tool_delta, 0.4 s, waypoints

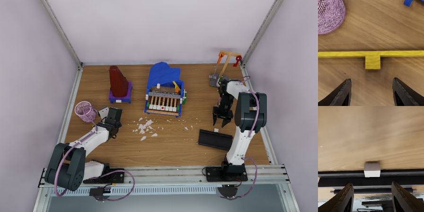R 325 923 407, -11 88 -47, 97 0 -24, 42. L -285 919 419, -34 77 54, 86 2 51, 46. Camera 968, -1 87 50, 100 1 0

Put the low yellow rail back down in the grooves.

R500500500500500500501 L499503528499500500501
